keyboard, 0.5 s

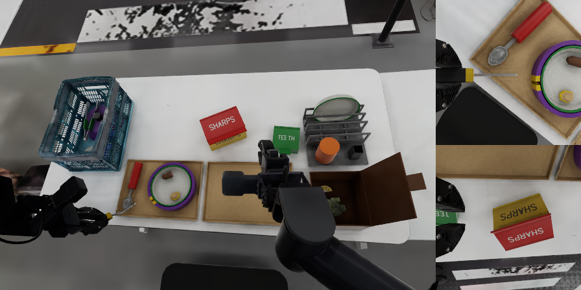R 15 715 300, -14 68 72, 9 -71 70, 15. L -481 769 126, 23 97 8, 57 -7 -82, 20. Camera 858, -15 90 41, 99 16 0

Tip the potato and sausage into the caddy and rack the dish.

R> a57 f7 s27 k6 q1 j6 x1 L> d21 f7 s11 i1 q4 j2 x20
